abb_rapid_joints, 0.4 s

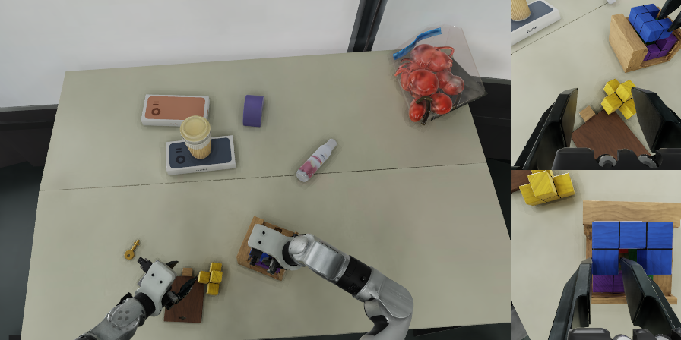R joints -77 -44 53 -6 62 74 19, 297 -11 94, 17 48 -86, 94 -33 0, 23. L joints 10 122 -35 -36 -82 -31 -4, 251 164 123, 68 -52 -52, -61 -79 0, 48. Camera 48 -8 1058, 43 3 -90, 3 -100 -2
T_ROB_R: MoveAbsJ [-76.5,-43.5,52.7,-6.0,62.5,73.6,19.1], vmax, fine, tool0;
T_ROB_R: g_MoveTo 23.2;
T_ROB_L: MoveAbsJ [9.8,122.1,-35.1,-35.9,-82.4,-31.3,-4.1], vmax, fine, tool0;
T_ROB_L: g_MoveTo 48.5;

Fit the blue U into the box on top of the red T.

T_ROB_R: MoveAbsJ [-75.4,-43.8,53.0,-4.7,62.7,72.6,19.6], vmax, fine, tool0;
T_ROB_R: g_MoveTo 8.9;
T_ROB_L: MoveAbsJ [9.9,122.1,-35.1,-35.9,-82.4,-31.3,-4.1], vmax, fine, tool0;
T_ROB_L: g_MoveTo 49.9;
